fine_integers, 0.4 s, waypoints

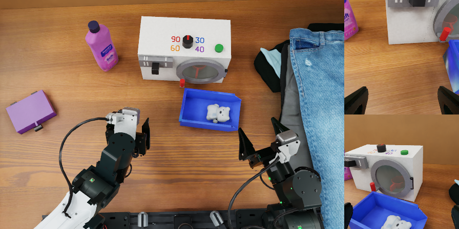R 232 -190 196, 95 30 -6, 30 -95 -10, 91. L 274 125 132, 85 -20 -48, -20 -98 6, 65. Camera 28 28 894, 33 -1 -95, -2 -100 0
23178,-18992,19565,-20928,-2213,-19421,9120,27436,12467,13220,25698,-2127,15071,6511

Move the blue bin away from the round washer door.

23178,-18992,19567,-20928,-2213,-19421,9120,31020,5857,11535,28091,-1885,11755,4789
